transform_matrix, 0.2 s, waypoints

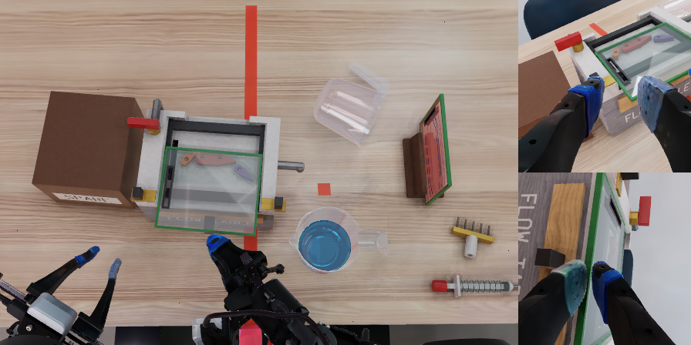R 187 47 121, 73 64 -25, 26 7 96, 4. L 152 164 211, 85 -50 -15, -52 -83 -18, 23. Camera 44 -13 896, 29 0 -96, -1 -100 0
right matrix: -0.630 0.259 0.732 0.187 0.768 0.075 0.636 0.047 0.110 0.963 -0.246 0.121; gripper: 0.004
left matrix: 0.032 -0.524 0.851 0.152 -0.228 -0.833 -0.504 0.164 0.973 -0.178 -0.147 0.211; gripper: 0.023

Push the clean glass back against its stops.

right matrix: -0.628 0.252 0.736 0.208 0.771 0.071 0.633 0.046 0.107 0.965 -0.239 0.123
left matrix: 0.032 -0.523 0.852 0.152 -0.229 -0.833 -0.503 0.164 0.973 -0.179 -0.146 0.211
